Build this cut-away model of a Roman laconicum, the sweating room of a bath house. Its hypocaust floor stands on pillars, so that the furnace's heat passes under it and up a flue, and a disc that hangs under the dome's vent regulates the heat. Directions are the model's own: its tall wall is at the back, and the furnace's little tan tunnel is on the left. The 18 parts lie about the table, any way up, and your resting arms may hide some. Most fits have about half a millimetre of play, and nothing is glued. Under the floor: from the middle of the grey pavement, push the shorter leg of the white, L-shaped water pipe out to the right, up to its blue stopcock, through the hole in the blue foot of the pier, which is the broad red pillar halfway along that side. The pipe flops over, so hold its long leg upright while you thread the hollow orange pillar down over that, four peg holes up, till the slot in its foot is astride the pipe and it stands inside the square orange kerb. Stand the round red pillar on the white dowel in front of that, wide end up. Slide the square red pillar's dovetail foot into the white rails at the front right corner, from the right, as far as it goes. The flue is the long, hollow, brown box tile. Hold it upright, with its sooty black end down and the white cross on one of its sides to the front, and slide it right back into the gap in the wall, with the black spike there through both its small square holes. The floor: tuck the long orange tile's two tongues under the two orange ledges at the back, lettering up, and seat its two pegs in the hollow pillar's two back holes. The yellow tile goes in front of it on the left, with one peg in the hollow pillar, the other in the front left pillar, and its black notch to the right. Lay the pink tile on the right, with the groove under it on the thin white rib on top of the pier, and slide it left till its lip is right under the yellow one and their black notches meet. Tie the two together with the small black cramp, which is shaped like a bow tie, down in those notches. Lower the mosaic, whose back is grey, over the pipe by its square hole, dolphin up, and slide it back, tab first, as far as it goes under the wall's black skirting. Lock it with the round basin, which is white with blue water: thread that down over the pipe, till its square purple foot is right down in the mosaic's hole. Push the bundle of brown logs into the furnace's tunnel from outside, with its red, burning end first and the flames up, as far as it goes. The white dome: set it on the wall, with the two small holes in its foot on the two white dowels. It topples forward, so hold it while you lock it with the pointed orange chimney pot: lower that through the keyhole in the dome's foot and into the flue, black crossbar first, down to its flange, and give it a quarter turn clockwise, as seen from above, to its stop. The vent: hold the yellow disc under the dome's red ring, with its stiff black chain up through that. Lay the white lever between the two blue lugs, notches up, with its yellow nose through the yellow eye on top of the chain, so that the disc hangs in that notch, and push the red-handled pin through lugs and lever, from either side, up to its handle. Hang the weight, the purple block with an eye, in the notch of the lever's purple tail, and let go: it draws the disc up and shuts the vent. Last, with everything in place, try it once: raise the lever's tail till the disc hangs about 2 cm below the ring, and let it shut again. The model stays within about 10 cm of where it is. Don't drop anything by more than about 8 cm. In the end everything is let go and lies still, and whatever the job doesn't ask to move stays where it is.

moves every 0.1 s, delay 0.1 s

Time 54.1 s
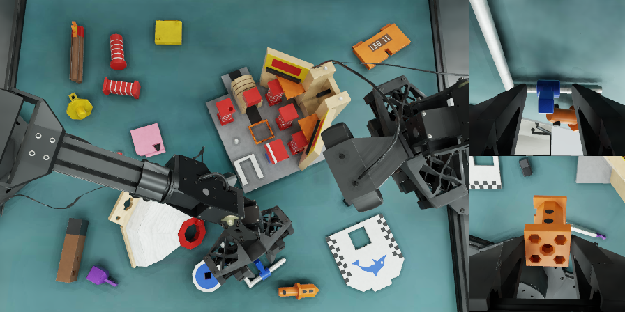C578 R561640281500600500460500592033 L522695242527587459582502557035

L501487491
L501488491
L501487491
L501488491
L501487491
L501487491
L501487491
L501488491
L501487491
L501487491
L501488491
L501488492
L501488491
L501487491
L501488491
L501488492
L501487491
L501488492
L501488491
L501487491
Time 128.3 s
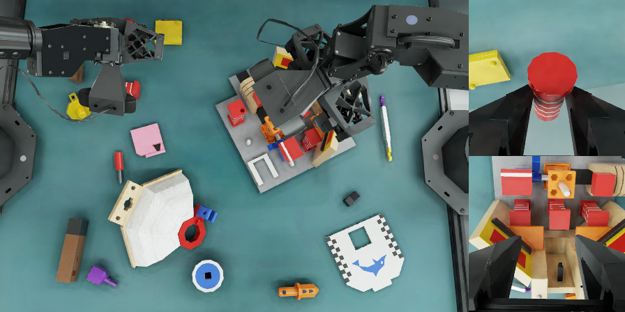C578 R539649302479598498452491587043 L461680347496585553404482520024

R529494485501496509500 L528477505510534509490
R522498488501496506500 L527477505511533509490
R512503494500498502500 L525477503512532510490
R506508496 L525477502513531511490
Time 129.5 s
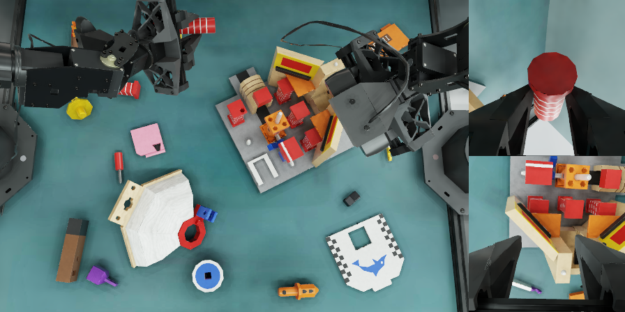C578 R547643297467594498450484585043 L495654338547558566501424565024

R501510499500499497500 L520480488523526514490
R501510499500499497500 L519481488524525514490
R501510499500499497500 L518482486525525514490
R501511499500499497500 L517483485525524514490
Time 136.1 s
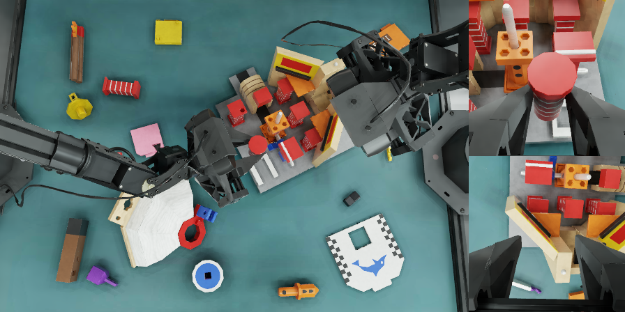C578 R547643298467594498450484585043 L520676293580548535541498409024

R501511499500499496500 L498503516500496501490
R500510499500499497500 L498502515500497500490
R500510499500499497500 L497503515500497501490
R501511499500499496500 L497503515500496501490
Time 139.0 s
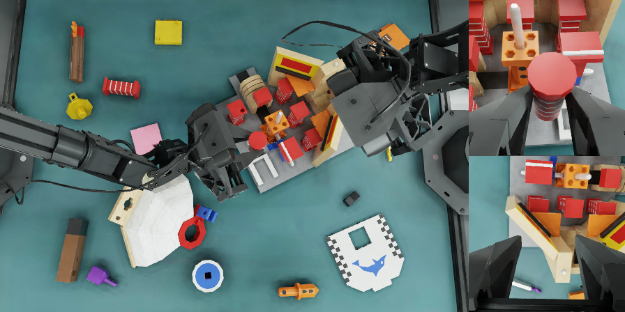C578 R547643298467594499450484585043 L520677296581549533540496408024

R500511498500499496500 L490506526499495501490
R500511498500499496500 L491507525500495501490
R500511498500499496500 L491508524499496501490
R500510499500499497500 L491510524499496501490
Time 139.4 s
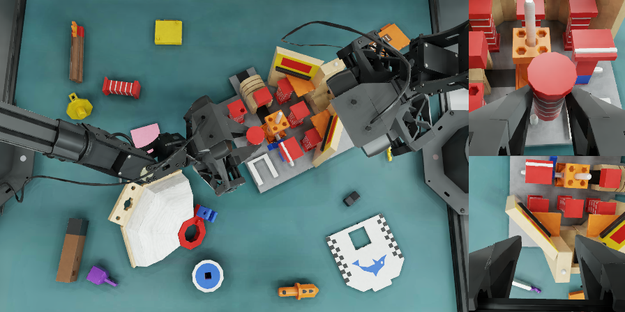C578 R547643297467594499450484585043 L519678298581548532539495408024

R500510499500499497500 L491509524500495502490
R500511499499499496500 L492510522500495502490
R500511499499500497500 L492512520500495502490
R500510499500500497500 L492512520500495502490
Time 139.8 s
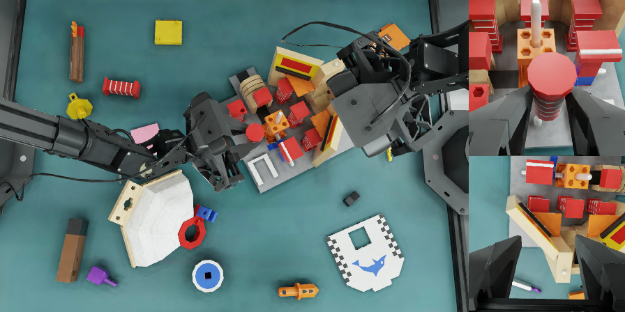C578 R547643297467594498449484585043 L519679299582548532539494408024

R500510499500499497500 L491511520500495502490
R500510500500500497500 L492510520500495502490
R500510499500500497500 L491509521500494502490
R500510500500500497500 L491510521500494503490
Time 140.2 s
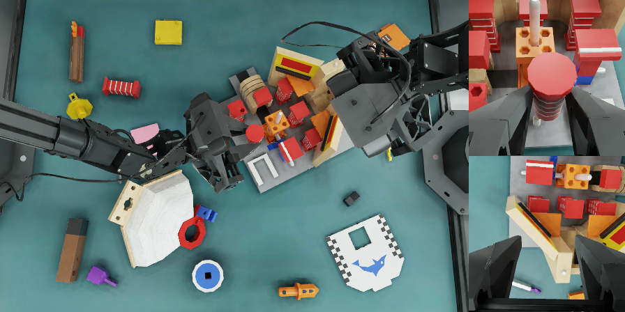C578 R547643297467594499450484585043 L519679299582548532539494408024

R501510499500500497500 L491510520500495503490
R500510498499499497500 L492510520500495502490
R501511499499500496500 L492509520501495502490
R500510499500500497500 L492509520500495502490
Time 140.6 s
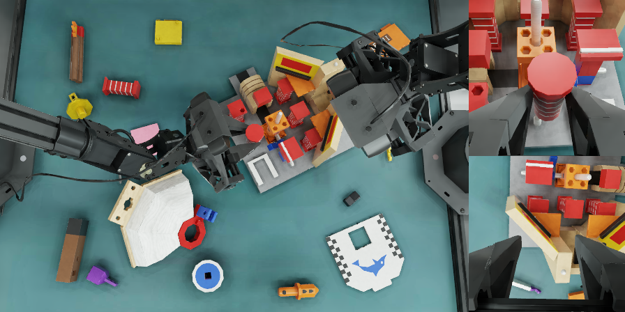C578 R547643297467594498450484585043 L519679299582548532539494408024

R501511500500500497500 L492509520500495503490
R501510500500500497500 L491511520500495503490
R501510500500500497500 L492510520500495503490
R500510499500499497500 L492510521500495503490
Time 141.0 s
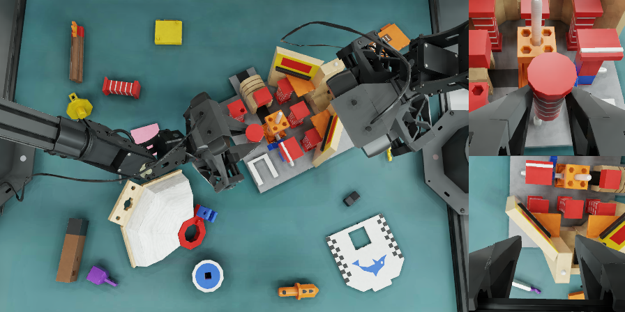C578 R547643297467594499450483585043 L519679299582548532539494408024

R501510499500500497500 L492509520500495502490
R501511499500500496500 L492510520500495502490
R500510499499500496500 L492509520500495502490
R500510499499499497500 L491510521501495503490
R500510498499499497500 L491509521500495503490
R500511499500500497500 L491510520500495503490
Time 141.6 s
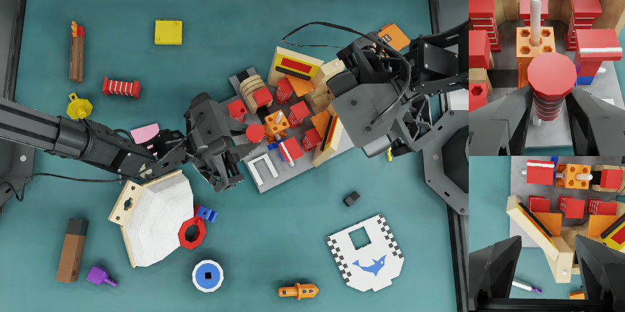C578 R547643297467594498449484585043 L519679299582548532539494408024

R500510500500500497500 L492509520500495502490
R500510500500500497500 L492509521500495502490
R500511500500500496500 L492509521500495502490
R501510500500500497500 L491509520500494503490
R501510500500500497500 L491509521500494503490
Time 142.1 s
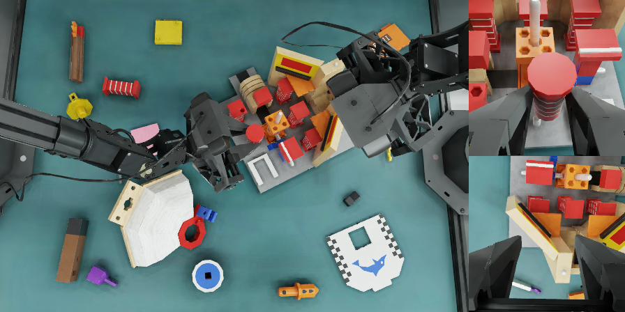C578 R547643297467594499449484585043 L519679299582548532539494408024

R500510499500500496500 L492509520501495502490
R500510499500499496500 L492509519501495502490
R501511499499499496500 L492509519500495502490
R500510499499500497500 L492509519500495502490
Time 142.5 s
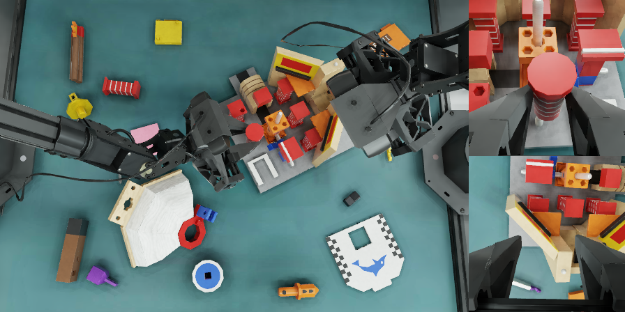C578 R548644297467594498449484585043 L519679299582548532539494408024

R500510499 L492509519500495502490
R499510500500500497500 L492510519500495503490
R500510499500500497500 L491510519500495503490
R500510500500500497500 L490512520500495503490
R500510500500500497500 L489514521500495503490
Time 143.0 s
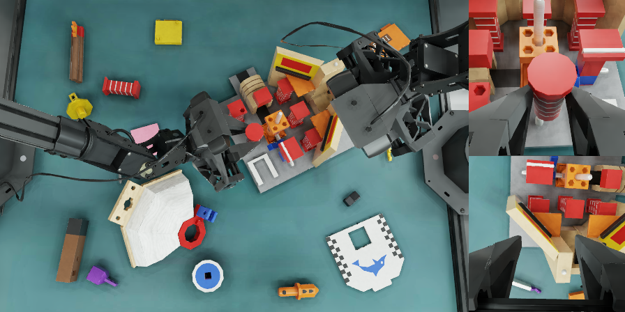C578 R547643297467594498449484585043 L519679299582548532540494408024

R500511500500500496500 L488516522500495504490
R500510500500500497500 L488516523500494504490
R500510499500500497500 L489514523500494504490
R500510499499500497500 L489512521500495503490
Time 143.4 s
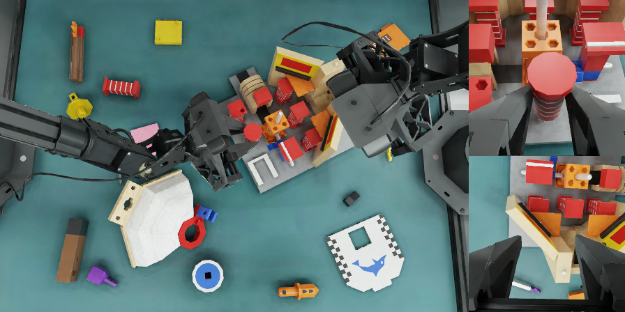C578 R547643297467594499449483585043 L518681300581549532540495408024

R500510499499499496500 L490511521500495503490
R501511498499499496500 L491511521500495503490
R500510499500500497500 L491510521500495503490
R500510500500500497500 L491510520500495503490
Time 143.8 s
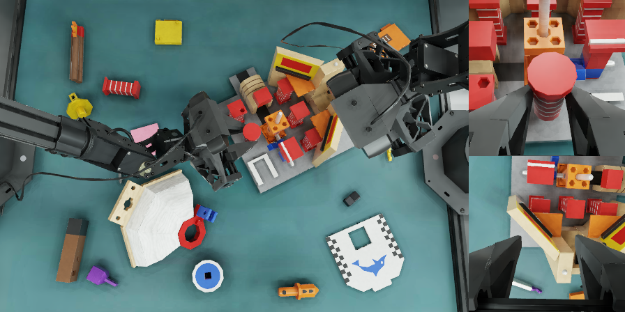C578 R548643297467594498449484585043 L518681300581549532540495408024

R500510500500500497500 L491510520500495503490
R500510500500500497500 L491510520500495502490
R500510500500500497500 L491509521500494502490
R500510500500500497500 L491510520500495503490
R500510500500500497500 L491510520500494503490
R500510500500500497500 L492509519500495502490
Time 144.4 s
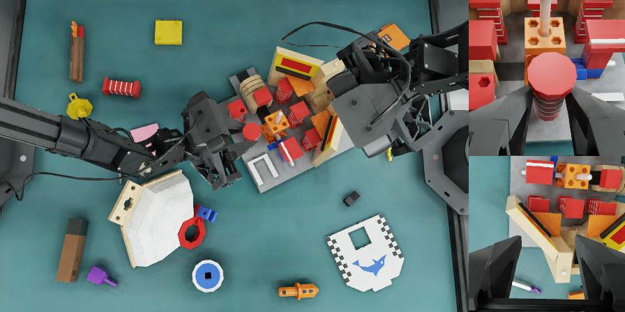C578 R547643297467594498449484585043 L517681300581550533540495409023

R500510499499500497500 L491510520500495502490
R500510499499500497500 L492509520500495502490
R500510500500500497500 L491510520500495503490
R500510500500500496500 L491510520500495503490
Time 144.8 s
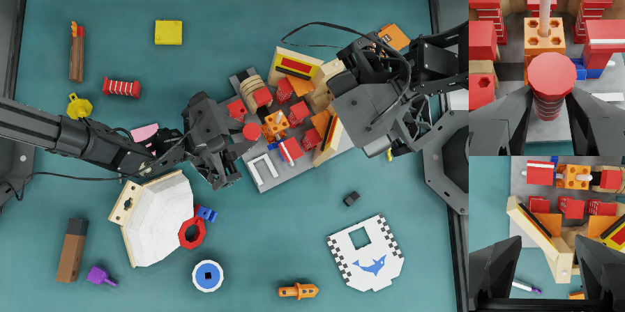C578 R547643297467594498449484585043 L518681300581549532540495408023

R500510500500500497500 L491510520500495503490
R501510500500500497500 L491509520500495502490
R500510500500500497500 L491509520500495502490
R500510499499500497500 L491510520500494503490
R500510499500500497500 L491509520500494503490
R500510500500500497500 L491509520500495502490
R500510500500500497500 L492509520500495502490
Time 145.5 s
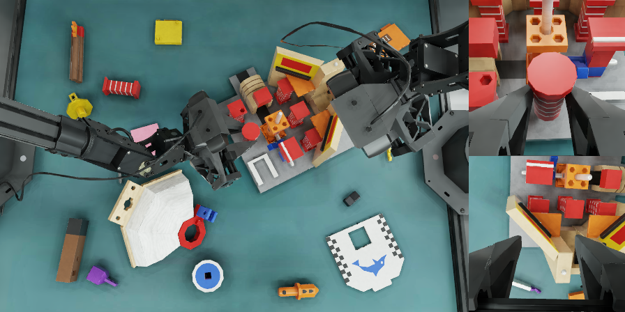C578 R547643297467594499449483585043 L517682300580550533540495409023

R500510499499500497500 L492508519500495502490
R500510499500499497500 L492509520500495502490
R500510500500500497500 L492509520500495502490
R500511500500500496500 L491511521500494502490
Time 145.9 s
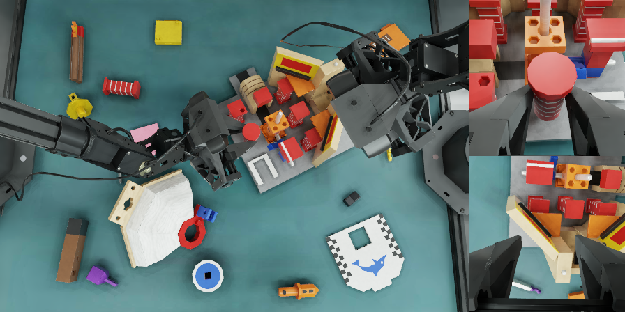C578 R547643297467594498449484585043 L517681300581549532540495408023

R500510500500500497500 L492513522500494502490
R500511499499500496500 L492512522500494502490
R500510499500500497500 L491511521500495503490
R500510499500500497500 L492508521501495502490
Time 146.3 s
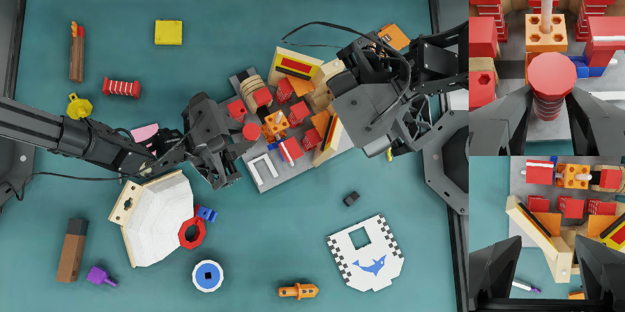C578 R547643297467594499449484585043 L517682300581549533540495409023

R500510499500500497500 L491510520500495503490
R500510499499500497500 L491510520500495503490
R500510499499499497500 L492509521500494502490
R500510499499499497500 L492509520500494502490
R500510499500500497500 L492508520500495502490
R500511500500500496500 L492509519500495502490
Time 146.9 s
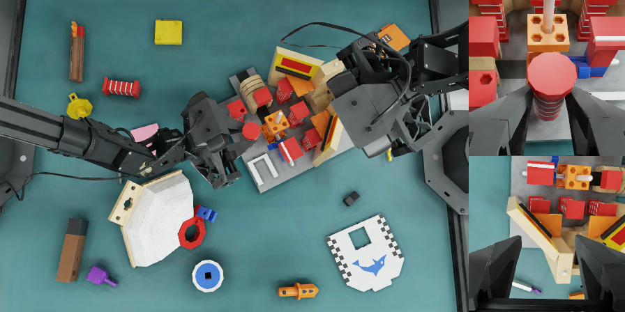C578 R547643297467594498449484585043 L517682300581549533541495409023

R500510500500500496500 L491509520500495502490
R501510500500500497500 L492508520500495502490
R500511500500500497500 L492509520500495502490
R499510500500500497500 L491510520500495503490
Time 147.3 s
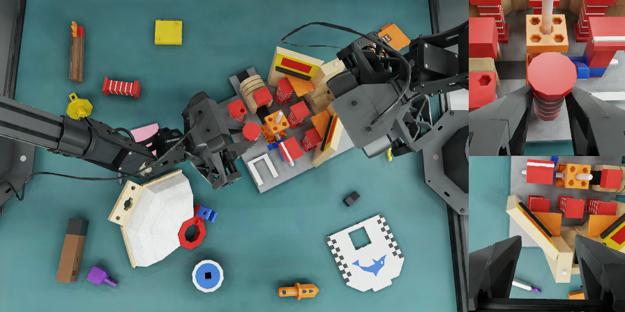C578 R547643297467594498449484585043 L518682300581549533540495409023

R500510500500500497500 L491509520500494503490
R500510499499500496500 L491510520500494503490
R500510499499500496500 L492508520500495502490
R500510500500500497500 L493507518500496502490
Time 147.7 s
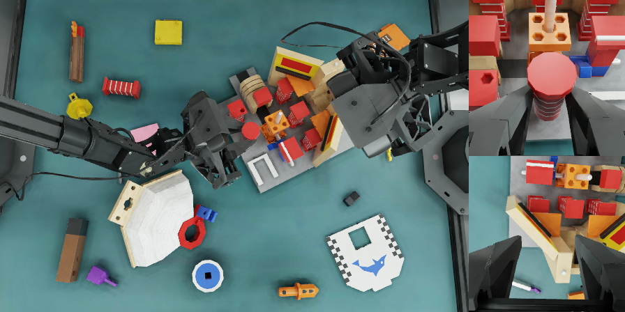C578 R548644297467594498449484585043 L517683301580550533541495409023

R500510500500500497500 L493508519500495502490
R500510500 L492509520500495502490
R500510500500500497500 L492509519500495502490
R500510500500500497500 L492508519500495502490
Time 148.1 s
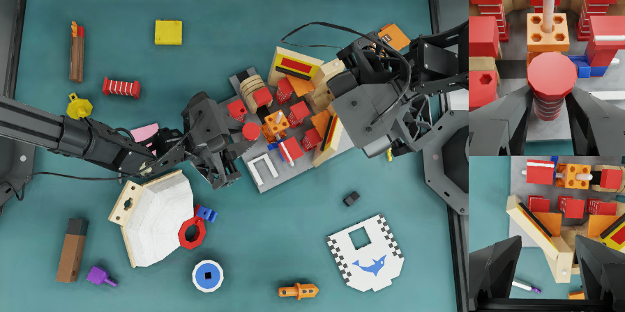C578 R548643297467594498449484585043 L517682300580549533540495409023

R500510499499500497500 L492508520500495502490
R500510499499500497500 L492508520500495502490
R500510500500500497500 L492508520500495502490
R500510499500500497500 L491509520500494502490
R500510500500500497500 L491509520500494502490
R500510500500500497500 L492508520500495502490
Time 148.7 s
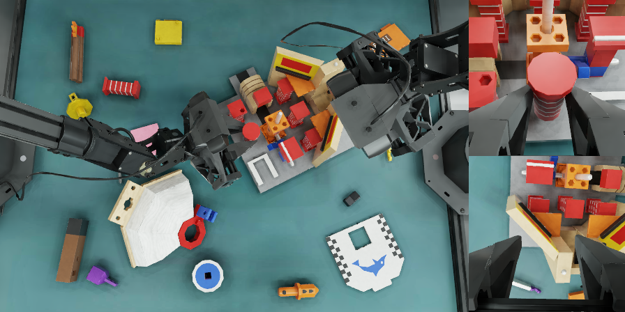C578 R548643297467594498449484585043 L517682301581549533540495409023

R500510500500500497500 L492509519500495502490
R500511499499500496500 L492509519499495502490
R500510499499500497500 L492510519499495502490
R500510499499500497500 L492513520499495502490
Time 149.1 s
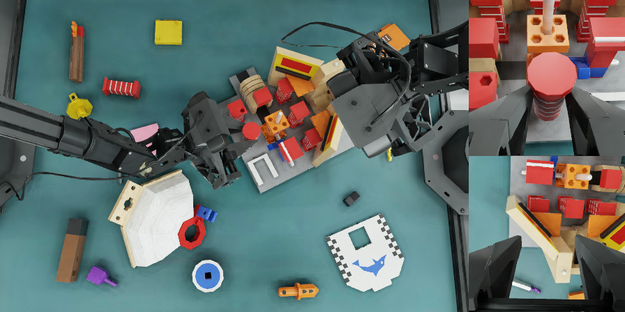C578 R547643297467594498449484585043 L518682300581549533540495409023

R501511500500500496500 L491515519500495503490
R500510500500500497500 L491514520500494503490
R500510500500500496500 L491514520500494502490
R500510500500500497500 L492514519500495502490
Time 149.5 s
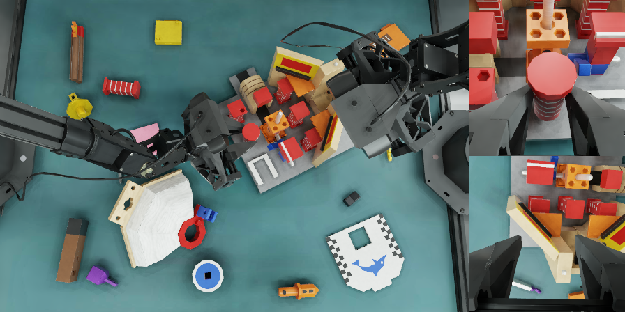C578 R548643297467594498449484585043 L517684300580550533541494409023

R500510500500500497500 L492513519500495502490
R500510500500500497500 L491514519500495502490
R500510500500500497500 L491517519500495503490
R500510499499500497500 L491519519500495503490
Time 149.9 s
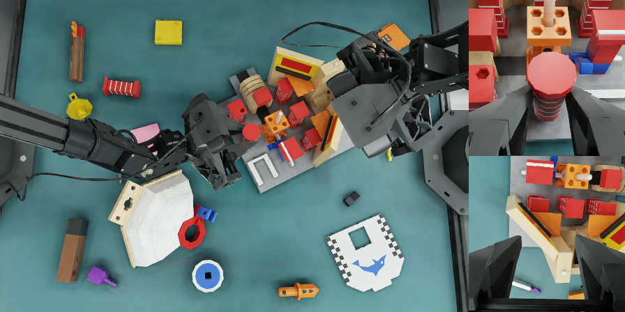C578 R547643297467594498449484585043 L518685301581549533541494409024

R500510499499500497500 L490519519500495503490
R500510500500500497500 L491514519500495502490
R500510500500500496500 L491511519500495503490
R500510500500500497500 L491510519500495503490
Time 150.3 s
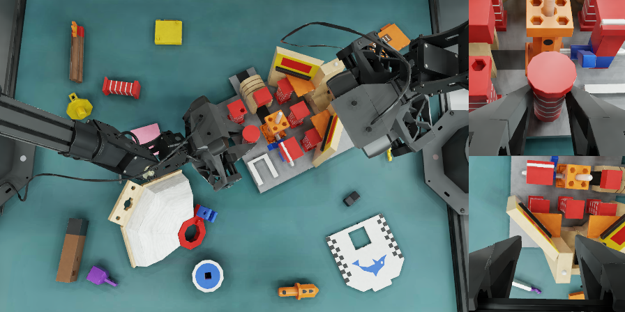C578 R547643297467594498449484585043 L518688300581549533541494409024

R500510500500500497500 L491510519500495502490
R500510500500500497500 L491510518500495502490
R500510500500500497500 L491510519500495503490
R500510499500500497500 L490510518500495503490
R500510499500500497500 L491510518500495503490
R500510499499500497500 L491509519500495503490
R500511499499500496500 L491510519500495503490
R500510499499500497500 L490510519500495503490
R500510500500500497500 L491509519500495502490
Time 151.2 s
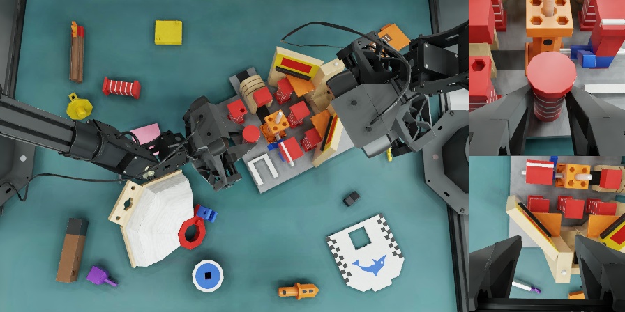C578 R547643297467594499449483585043 L518688300581549533541495409024

R500510499500499497500 L491509519500495502490
R500510500500500497500 L491510519500495503490
R500510500500500497500 L491510519500495503490
R500510500500500497500 L491510519500495502490
R500510499500500496500 L490510519500495503490
R500510499500500497500 L491510519500495503490
R500511499499500496500 L491510519500495503490
R500510499499499497500 L490510519500495503490
R500510498499499497500 L491509519500495502490
R500510499500500497500 L491510519500495503490
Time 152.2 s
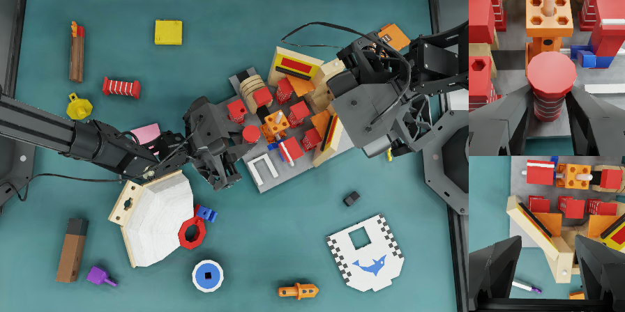C578 R547643297467594498449484585043 L518688300581549533541495409024

R500510500500500496500 L491509518500495503490
R500510500500500497500 L491509519500495502490
R500510500500500497500 L491510519500495502490
R500510499500500497500 L491510519500495503490
R500510500500500497500 L491509519500495503490
R500510499499500497500 L491509519499495503490
R500510499499500496500 L491509519499495502490
R500510499499500497500 L492509516500495502490
R500510500500500497500 L493508514500496502490
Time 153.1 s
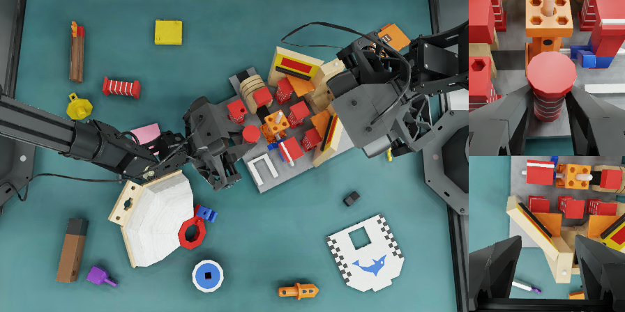C578 R548643297467594498449484585043 L518688300581549533541495409024

R500510500500500497500 L494507512500496502490
R500510500500500497500 L496505511499496501490
R500510500500500497500 L497505509500497501490
R500510500500500497500 L497505508
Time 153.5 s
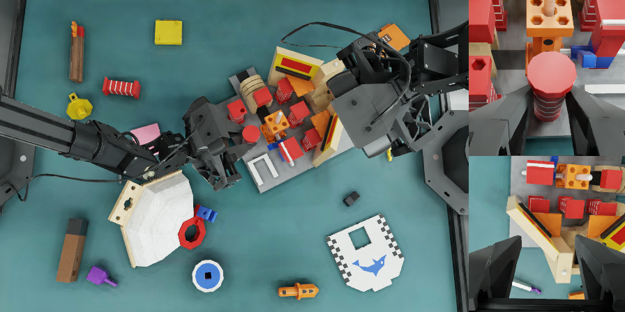C578 R547643297467594498449484585043 L518688300581549533541494409024

R500511500500500496500 L498504508
R500510500500500497500 L497504508
R500510499500500497500 L498504508
R500510499499500497500 L498504508
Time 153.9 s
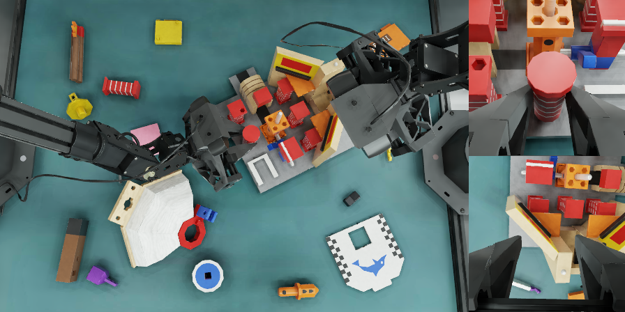C578 R547643297467594499449483585043 L518688301580549534542494409024

R500510499499500496500 L497504508
R500510499500500497500 L497504508
R500510500500500497500 L497504508
R500510500500500497500 L498504507
R500510499500500497500 L497504507
R500510499500499497500 L497504508
R500510499499499497500 L497504507
R500510499499500497500 L498504508
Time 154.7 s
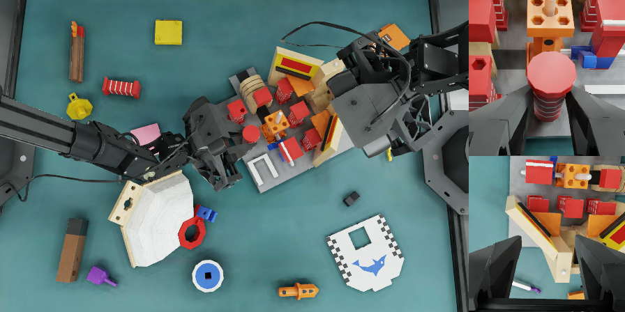C578 R547643297467594498449484585043 L518688301580549534542494409024

R500510500500500497500 L497504508
R500510500500500496500 L497504508
R501510500500500497500 L497505508
R500511500500500497500 L498504507
R500510500500500497500 L498504508
R500510500500500497500 L497504508
R500510499500500497500 L497504508
R500510499499500496500 L498503508
R500510499499500496500 L497505508
R500510499500500497500 L497504508
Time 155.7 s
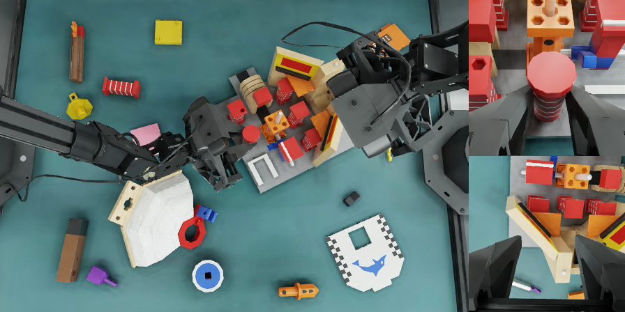C578 R548644297467594498449484585043 L518688300580549534542494409024

R500510499 L497505507
R500510500500500497500 L498503507
R500510499499500497500 L497504508
R500510499499500497500 L497504508
R501510499500500497500 L498503507
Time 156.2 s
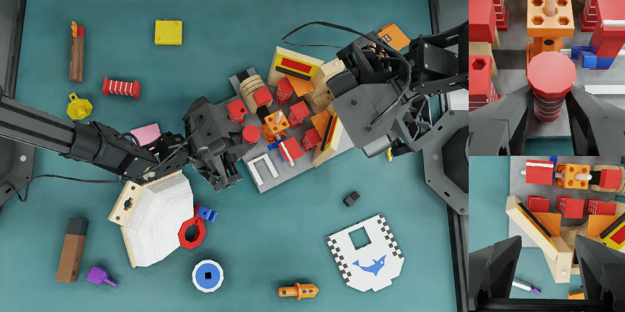C578 R547643297467594498449484585043 L518688301580549534542494409024

R501510499500500497500 L498504507
R500510500500500497500 L497504507
R500510500500500496500 L497504507
R500510499499499496500 L497504508
R500510499499500497500 L497504507
R499510500500500497500 L498503507
R500510499500499497500 L498504507
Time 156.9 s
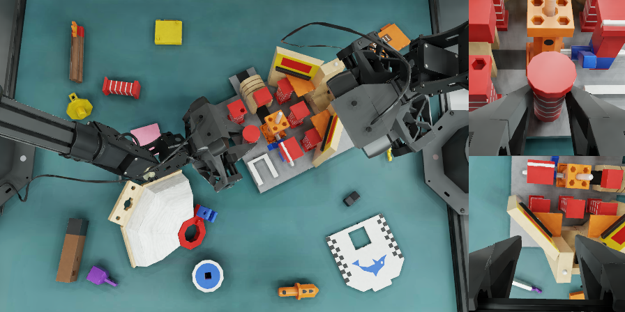C578 R548643297467594499449483585043 L518688300580549534542494409023

R500510500500500497500 L497504507
R500510500500500497500 L498504507
R500510500500500497500 L497504507
R501510500500500497500 L497504507
R500510499500500497500 L497504507
R500510499500500497500 L498504507
R500510499499500497500 L498504507
R500510499499500497500 L497504507
R500510499500499497500 L498504506
R500510499500499497500 L498504507
R500510500500500497500 L498504507
R500510500500500497500 L498504507
R500510500500500497500 L498504507
R500510499500499497500 L498504507
R500510499500500497500 L498504507
R500511500500500496500 L498504508
R500510499500499497500 L497504508
R500510499499499497500 L497505507
R500510499499500497500 L498504507
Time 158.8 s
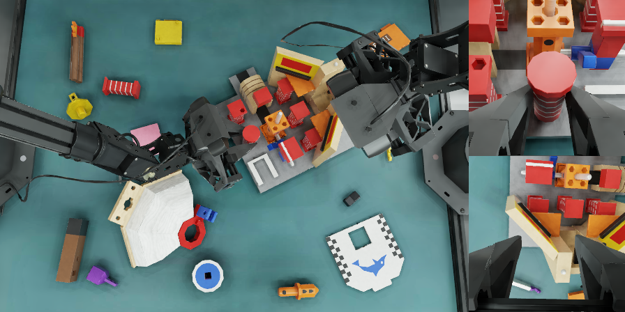C578 R547643297467594498449484585043 L518688300580549534542494409023

R500510500500500497500 L498503507
R501510500500500496500 L498504507
R500511500500500496500 L498503507
R500510500500500497500 L497504506
R500510500500500497500 L498504504
R500510499500500497500 L498504503
R500510499500500497500 L498504502499499501490
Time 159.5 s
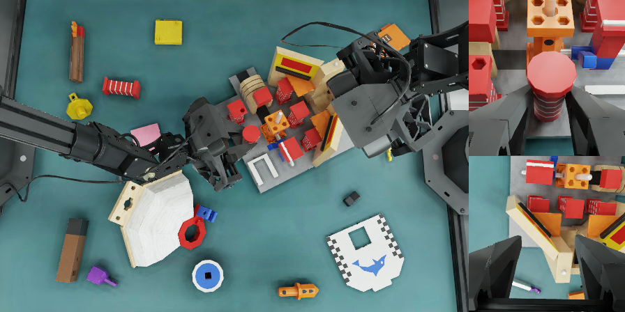C578 R547643297467594499449484585043 L518688300580549535542494410023

R500510499499500497500 L498504502
R500509499499499497500 L498504502
R500510499499500497500 L498504502
R500510499500500497500 L498504502
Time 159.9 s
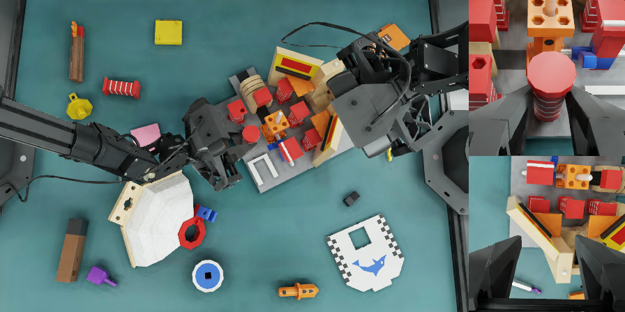C578 R547643297467594498449484585043 L518688300580549535542494410023

R500510500500500497500 L498504502
R500511500500500496500 L498504502
R500511500500500496500 L498504502
R501510499499500497500 L498504502
R500510500500500497500 L498504502
R500510500500500497500 L498504502
R500510500500500497500 L498504502
R500510500500500497500 L498504502
R500510499499500497500 L498504501
R500510499499500497500 L498503502
R500510500500500497500 L498504502
R500510500500500496500 L498503502
R500510500500500497500 L498504501
R500510500500500497500 L498504502
R500510500500500497500 L498504501
R500510500500500497500 L498504502
R500510499499500497500 L498503502
R500510499500500497500 L498504501
R501510500500500497500 L498504502
R500510500500500497500 L498504502
R500510499499500496500 L497505501
R500510499499500496500 L498504502
R500510499500500497500 L498504502
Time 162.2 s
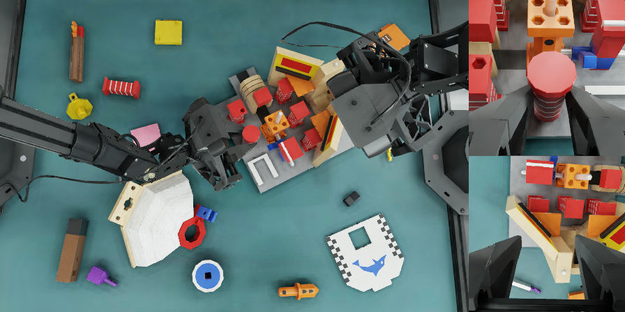C578 R548644297467594498449484585043 L518688301580549535543494410024

R500510500 L498503502
R500511499500500497500 L498503502
R500510499499500497500 L498504501
R500510499499500496500 L498504502
